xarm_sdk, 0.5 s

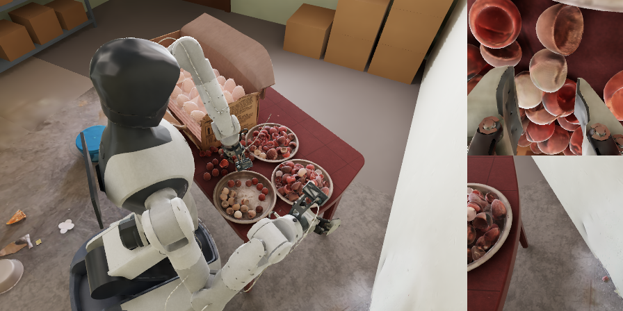R 458 -344 288, 93 25 -27, 26 -97 -3, 126. L 370 138 38, 23 5 -97, -97 5 -22, 37. Camera 3 -717 1123, 25 61 -75, 93 -38 0
right.set_servo_cartesian([458.3, -344.0, 287.6, -174.6, -74.1, 9.7])
right.set_gripper_position(850)
left.set_servo_cartesian([370.0, 137.5, 38.5, -167.1, 3.7, -92.3])
left.set_gripper_position(249)

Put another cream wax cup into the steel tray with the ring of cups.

left.set_servo_cartesian([374.8, 139.4, 20.0, -166.8, 3.5, -92.1])
left.set_gripper_position(68)
